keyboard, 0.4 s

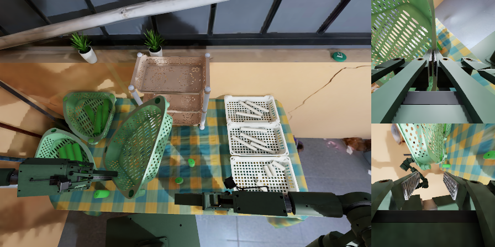R -20 421 -15, -96 29 2, 29 96 1, 53. L -260 502 49, 86 51 6, -26 53 -81, 2. Base. Camera 700, -3 91 42, 100 4 0

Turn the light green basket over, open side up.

R> d24 f51 w13 i9 q4 l23 L> a36 f38 w13 k2 e3 j28 x2
